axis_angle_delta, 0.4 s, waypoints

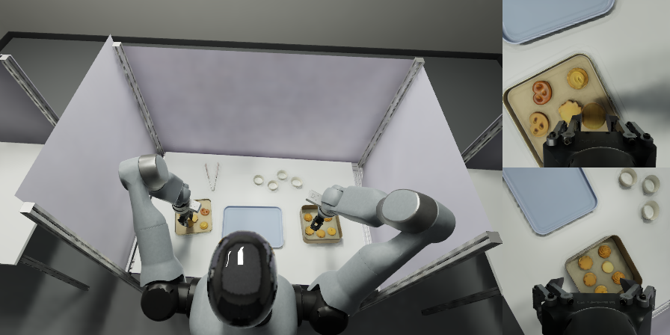R 400 -280 222, 22 1 -98, 88 -44 19, 90. L 413 308 57, 0 0 -100, -96 28 0, 38. Camera -142 -19 1387, 56 3 -83, 6 -100 1

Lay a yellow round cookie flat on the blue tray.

right position: 0.7 -2.3 -5.3; rotation: 0.02 0.66 -0.75 6.6; gripper: 8.0
left position: 0.6 -7.4 0.2; rotation: -0.07 0.07 0.99 5.4; gripper: 3.4
